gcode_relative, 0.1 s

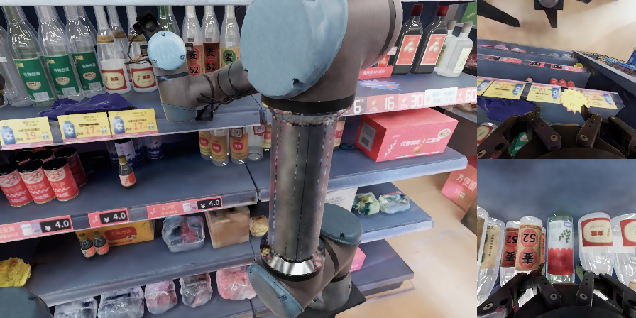R 585 -65 768, 98 -11 -16, 11 99 0, 72. L 367 361 724, 50 0 -87, 0 100 0, 88. Camera -311 30 929, 79 -29 -54, -34 -94 0

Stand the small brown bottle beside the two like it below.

T1 G91 G1 X0.3 Y-0.5 Z0.3 A0.1 B0.2 C0.0 S72.2
